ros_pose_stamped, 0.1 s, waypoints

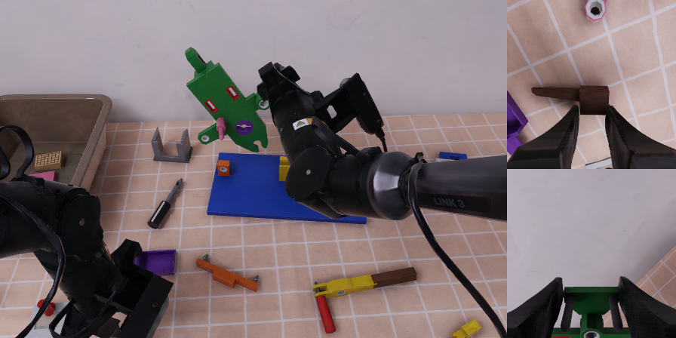R 510 -19 183, 97 15 -17, -7 -51 -86, 50. L 236 199 30, -1 -1 -100, -94 34 0, 25. Camera 14 18 543, 68 2 -73, -1 -100 -3
right_pose: {position: {x: 0.5103, y: -0.0194, z: 0.1832}, orientation: {x: -0.687, y: 0.333, z: -0.532, w: 0.365}}
right_gripper: {position: 0.0496}
left_pose: {position: {x: 0.2364, y: 0.1988, z: 0.0297}, orientation: {x: 0.576, y: -0.817, z: 0.002, w: 0.006}}
left_gripper: {position: 0.0249}

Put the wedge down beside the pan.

right_pose: {position: {x: 0.4880, y: -0.0082, z: 0.1833}, orientation: {x: -0.652, y: 0.305, z: -0.633, w: 0.285}}
right_gripper: {position: 0.0396}
left_pose: {position: {x: 0.2354, y: 0.1964, z: 0.0294}, orientation: {x: 0.576, y: -0.817, z: 0.001, w: 0.010}}
left_gripper: {position: 0.0138}
